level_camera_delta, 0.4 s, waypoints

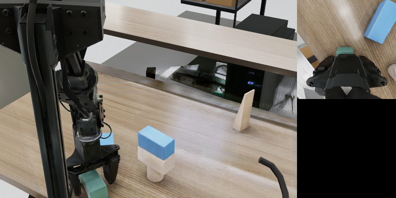R -95 483 525, 0 100 1, 87 0 49, 51. Camera 502, 0 52 85, 100 0 0

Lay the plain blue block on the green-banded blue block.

R501464505499502500501
